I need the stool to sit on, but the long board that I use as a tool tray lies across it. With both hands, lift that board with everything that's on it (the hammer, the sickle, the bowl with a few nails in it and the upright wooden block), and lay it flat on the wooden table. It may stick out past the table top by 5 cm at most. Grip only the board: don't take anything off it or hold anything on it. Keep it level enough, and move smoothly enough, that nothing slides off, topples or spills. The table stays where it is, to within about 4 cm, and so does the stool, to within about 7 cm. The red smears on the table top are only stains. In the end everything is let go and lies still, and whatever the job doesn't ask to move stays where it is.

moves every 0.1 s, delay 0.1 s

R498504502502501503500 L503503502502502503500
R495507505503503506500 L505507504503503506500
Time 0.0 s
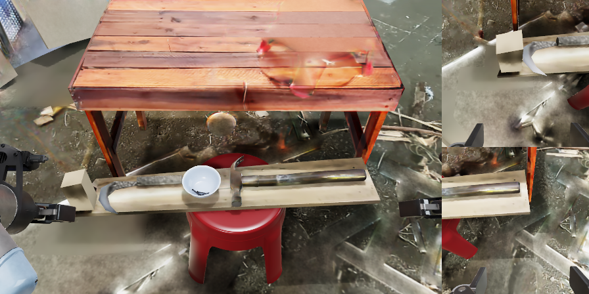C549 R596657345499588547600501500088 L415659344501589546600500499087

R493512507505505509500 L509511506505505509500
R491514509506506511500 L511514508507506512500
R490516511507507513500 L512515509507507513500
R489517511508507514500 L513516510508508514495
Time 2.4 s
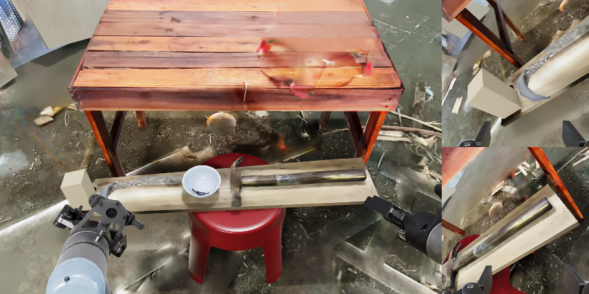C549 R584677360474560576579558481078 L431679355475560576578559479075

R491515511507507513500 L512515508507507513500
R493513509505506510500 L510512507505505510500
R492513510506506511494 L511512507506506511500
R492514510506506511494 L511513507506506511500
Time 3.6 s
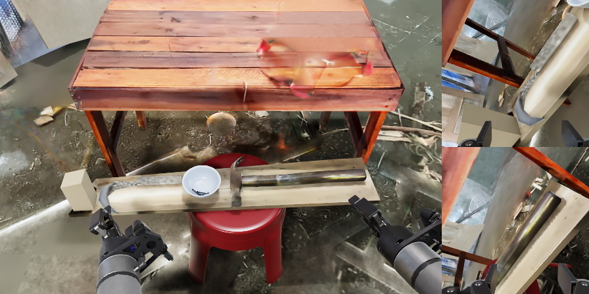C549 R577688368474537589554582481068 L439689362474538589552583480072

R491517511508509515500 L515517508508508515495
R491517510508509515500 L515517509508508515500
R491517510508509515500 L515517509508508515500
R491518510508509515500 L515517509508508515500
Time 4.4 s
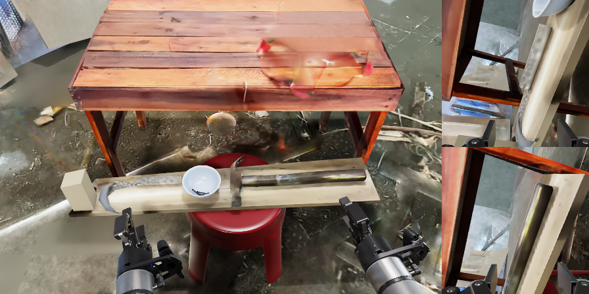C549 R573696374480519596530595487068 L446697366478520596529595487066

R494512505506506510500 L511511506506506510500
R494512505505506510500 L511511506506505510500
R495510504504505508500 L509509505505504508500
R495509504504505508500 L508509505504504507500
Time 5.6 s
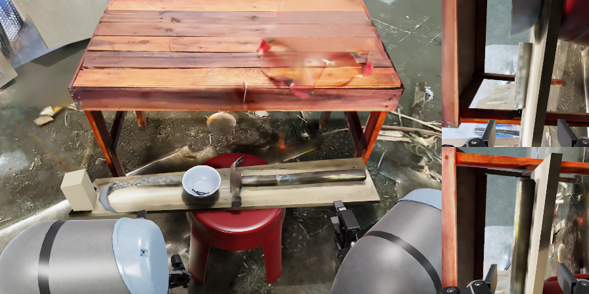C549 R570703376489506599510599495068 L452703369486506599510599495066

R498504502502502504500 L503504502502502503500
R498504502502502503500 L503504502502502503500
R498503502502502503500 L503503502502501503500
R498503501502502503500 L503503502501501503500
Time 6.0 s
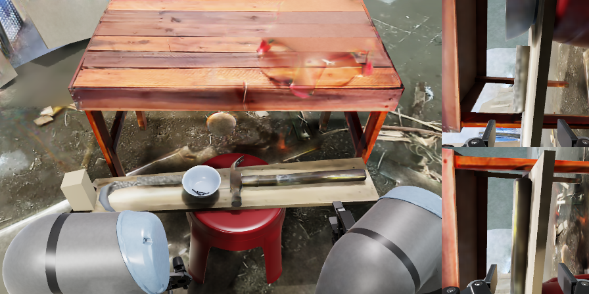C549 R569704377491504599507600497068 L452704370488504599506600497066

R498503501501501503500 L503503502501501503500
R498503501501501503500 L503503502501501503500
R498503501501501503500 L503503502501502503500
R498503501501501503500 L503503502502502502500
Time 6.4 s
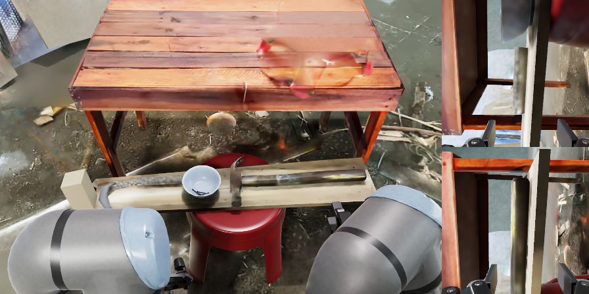C549 R569704377492503600504600498068 L453704370488503599504600497066

R498503501502502502500 L503503502502502502500
R498503502502502502500 L502503502502502502500
R498503502502502502500 L503503502501501503500
R498503502502502503500 L503503502501501503500
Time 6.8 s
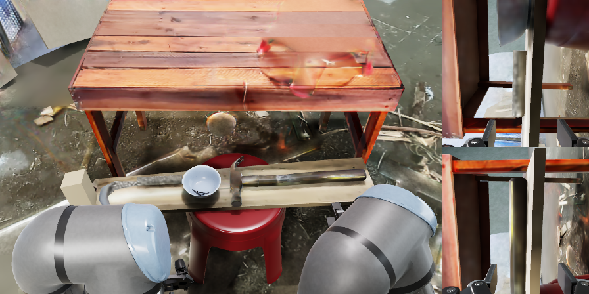C549 R569705377493501600502600499068 L454705371490501599502600499066

R498503501 L502502501
R499502501 L502502501
hold
hold
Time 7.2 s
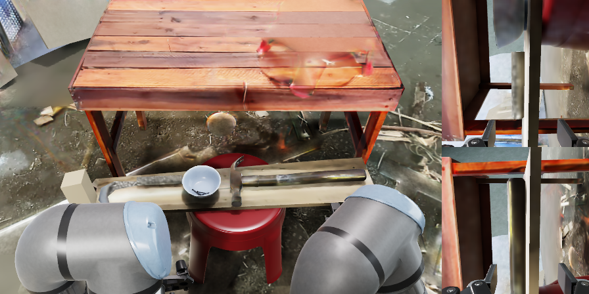C549 R568706378495500600500600500068 L454706371490501600500600499066

hold
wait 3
R499501503 L500500503
R499501506 L499501507
R499503511500500499490 L499502511500500500491
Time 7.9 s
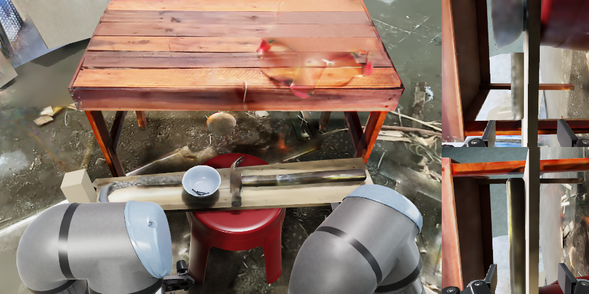C549 R568706378495499600500600501068 L454706371491500600500600500066

R499504514499500499490 L498503514500501500491
R499504516499500499490 L498504516500501500491
R499503514 L498504514
R499502513500500500495 L498504514500500500491
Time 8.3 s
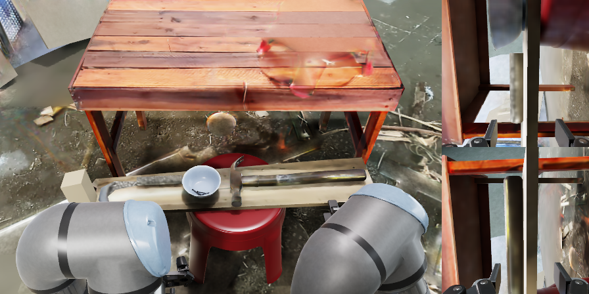C549 R568707381495500600500600500059 L454706374491500600500600500059

R499502512 L498503513
R500502512 L498503513
R500502511 L498503512
R500502511 L498502511
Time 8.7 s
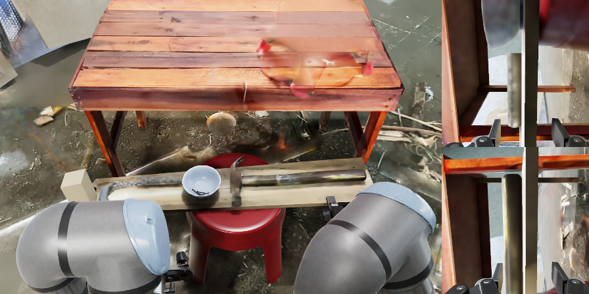C549 R568707384495500600500600500056 L454707378491500600500600500054

R500502508 L498502508
R500501507500500500491 L498501508500500500492
R500501507500500500491 L498501507500500500492
R499501507500500500491 L498501507500500500492
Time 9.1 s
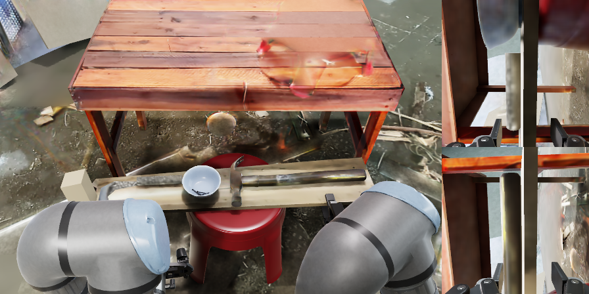C549 R568708386495500600500600500055 L454708380491500600500600500053

R499501506 L499501506
R500501505500500500490 L499501505500500500487
R500501504499500500492 L499501505500500500492
R500501503499500500482 L499500503500500500482
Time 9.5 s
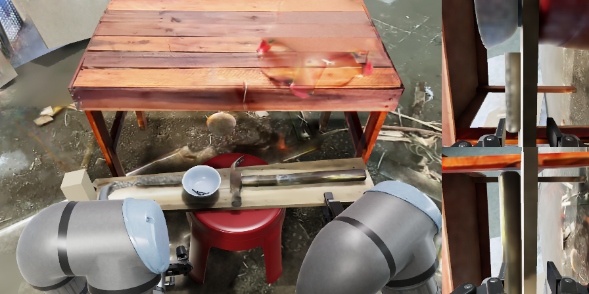C549 R567708387495500600500600500046 L453708381491500600500600500045

R500500502499500500482 L499500502500500500482
R500499501500500500479 L499500501500500500476
R500498501500500500481 L499499501500500500481
R500498500500500500479 L499499501500500500475
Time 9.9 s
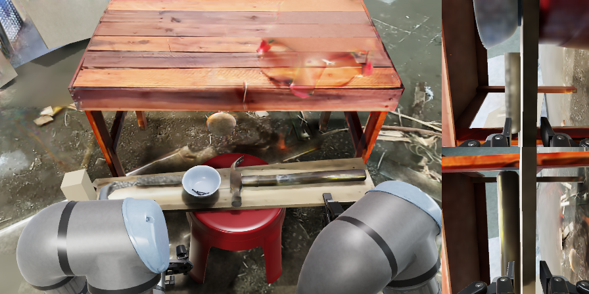C549 R567708388495500600500600500028 L453708382492500600500600500027

R500498500500500500481 L500499501500500500481
R500498500500500500480 L500498500500500500476
R500499500500500500481 L500498500500500500481
R500499500500500500486 L500497499500500500485
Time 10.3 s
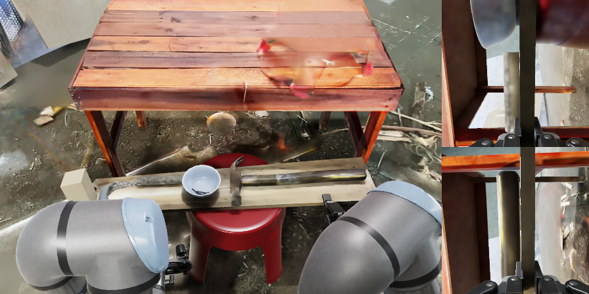C549 R567708388495500600500600500014 L453708382492500600500600500014

R500498500500499500487 L500497499500500500486
R500497500500500500487 L500495499500500500486
R501495500 L500494499
R501494499 L500493500
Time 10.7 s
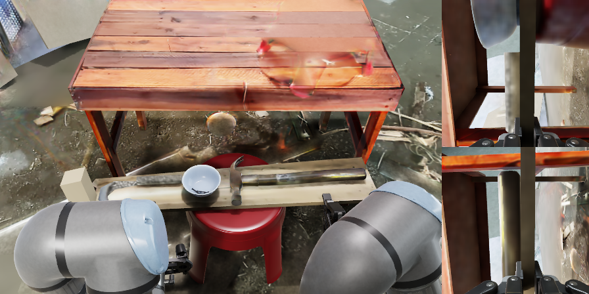C549 R567707388495500600500600500014 L453707382492500600500600500014

R501492499 L500492500
R501494499 L500494500
R500495500 L500496500
R500497500 L500498500
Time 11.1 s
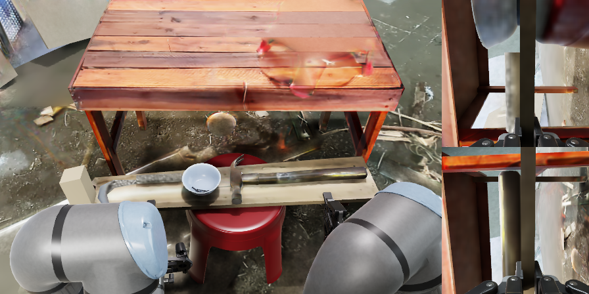C549 R567706388495500600500600500014 L453705382492500600500600500014

hold
hold
hold
hold
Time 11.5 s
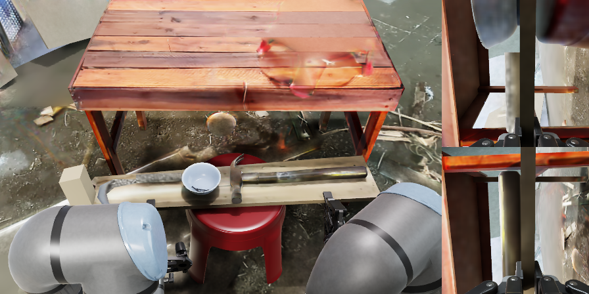C549 R567705388495500600500600500014 L453705382492500600500600500014

R501498499 L500497500
R501495498 L500495499
R501489497 L501489498
R501484495 L501484497
R501484496 L501484497
R501482495 L501482497
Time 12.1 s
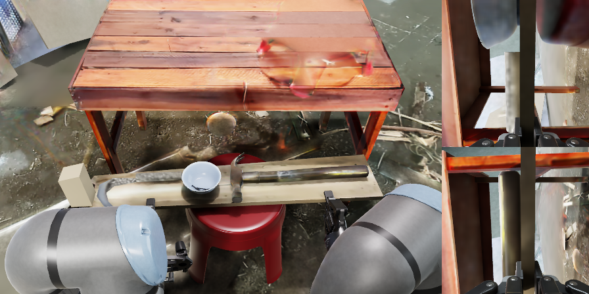C549 R568703388495500600500600500014 L453703382492500600500600500014

R502481495 L501480497
R502479495 L501479497
R502477495 L501477497
R501480496 L501480497
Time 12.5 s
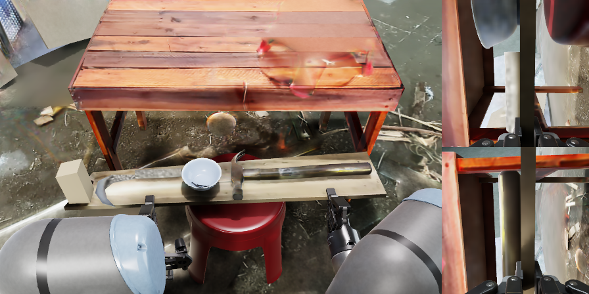C549 R568697386495500600500600500014 L454697381492500600500600500014

R502480497 L501480498500501500490
R502479497 L501479499
R502478497500501500490 L502478499
R502477497 L502477500
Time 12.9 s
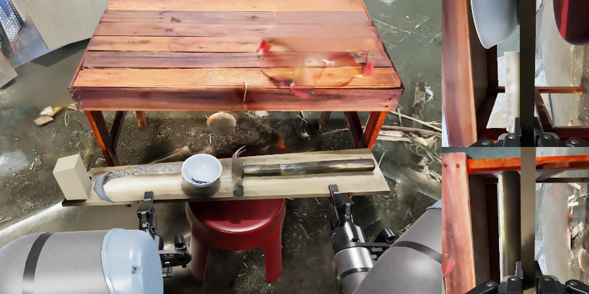C549 R568692385495500600500600500014 L454692380492500600500600500014

R502476497 L502476500
R502476497 L502476500
R502476498 L502475500
R502479498 L501479500500501500490
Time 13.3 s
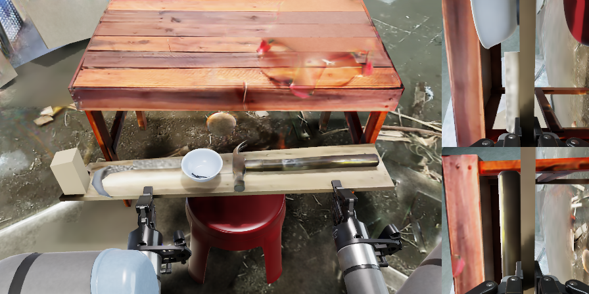C549 R569687385496500600500600500014 L454687380492500600500600500014

R502479498 L501479501
R502479499500501500490 L501478501
R502478499 L501477502
R502476499 L501476502
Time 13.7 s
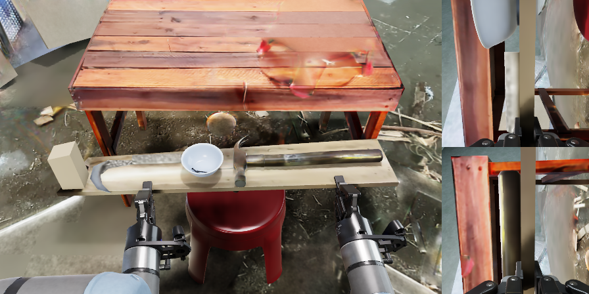C549 R569682384496500600500600500014 L455682380493500600500600500014

R502476499 L501475503500501500490
R502475499 L502475503
R502475499501501500490 L502474503
R501478500 L501478502
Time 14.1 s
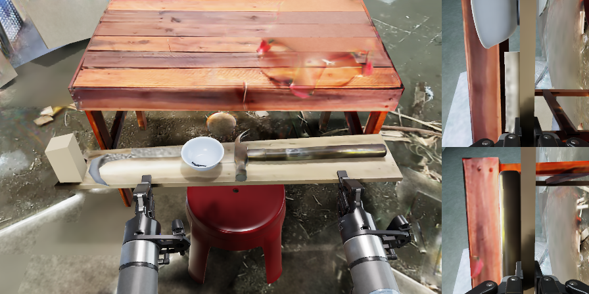C549 R570677384497501600500600499014 L455677381494501600500600499014

R501478500 L501478502501501500490
R502478500 L501478502
R502477500500501500490 L502477502
R502476499 L502476503
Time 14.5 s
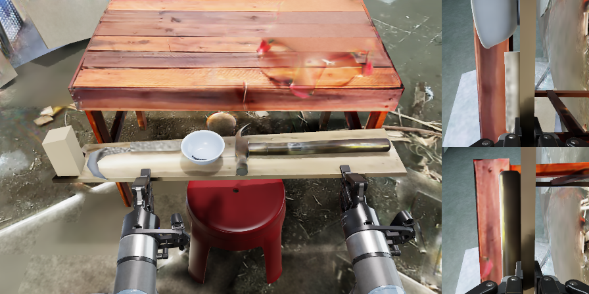C549 R570671384497500600500600500014 L456671381494500600500600500014

R502475499 L502475503500501500490
R502475499500502500490 L502474503
R502474499 L502474502
R502478500 L501478502
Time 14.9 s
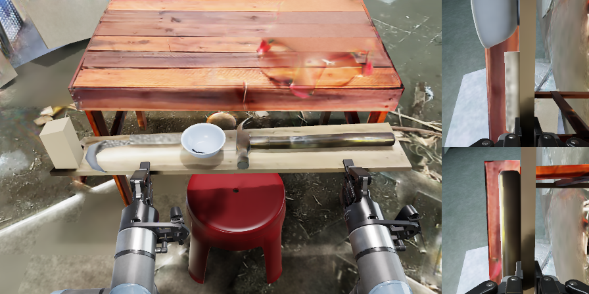C549 R570666383498500600500600500014 L456666382495500600500600500014

R502478499 L501478501500501500490
R502478499 L501478501
R502477498 L502477501
R501476498 L501475501
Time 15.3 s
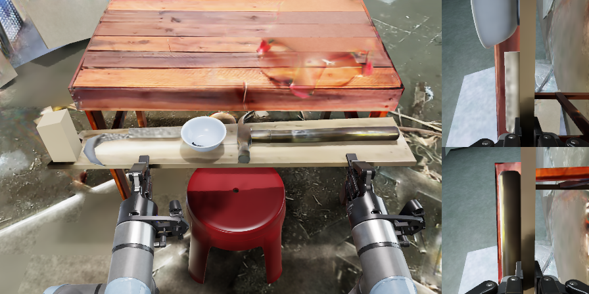C549 R571660383499500600500600500014 L457660382495500600500600500014

R501475498 L501475501500501500490
R502474498 L501474500
R502474498500501500490 L502474500
R502478498 L501478500
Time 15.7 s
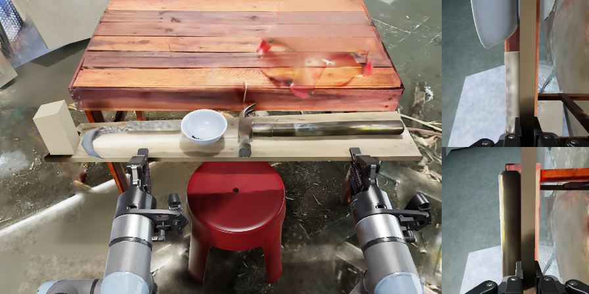C549 R571655383499500600500600500014 L457655382496500600500600500014

R501478498 L501478501
R502478499 L501478501
R502476499 L502476501501501500490
R502475500 L502475501
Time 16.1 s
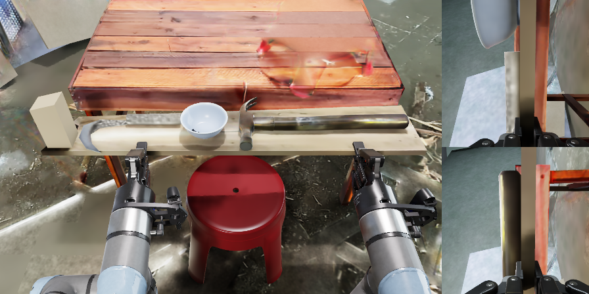C549 R571649382500500600500600500014 L457649382496501600500600499014

R502478500 L502478501
R502479504 L502479505
R501481508 L501480509
R501481512 L501481513
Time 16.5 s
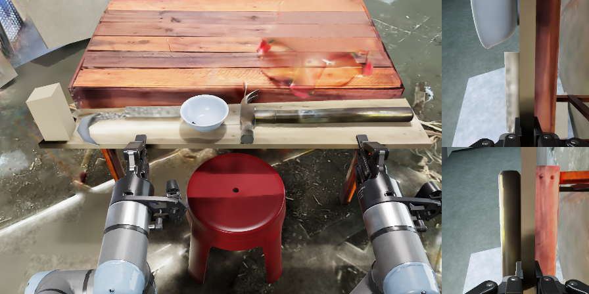C549 R572644382500500600500600500014 L458644383497500600500600500014

R501484511 L501484512
R501488515 L501488516
R501492518500501500490 L501492519
R501494521 L500494522
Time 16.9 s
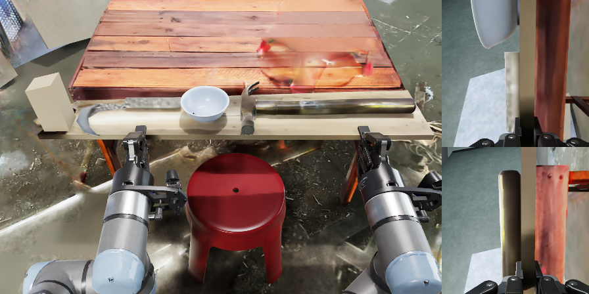C549 R572640385500500600500600500014 L458640386497500600500600500014

R500496523 L500495524
R500496524 L500496524
R500497522 L500497522
R500497523 L500498522
